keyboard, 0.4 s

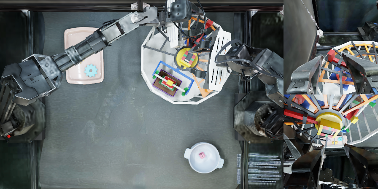R 150 650 82, -46 88 13, -14 7 -99, 39. L 190 678 200, 96 27 5, 6 -1 -100, 40. Camera 897, 1 100 -3, 100 -1 0

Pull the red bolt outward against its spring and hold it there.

R> a2 f7 w9 k3 e12 j1
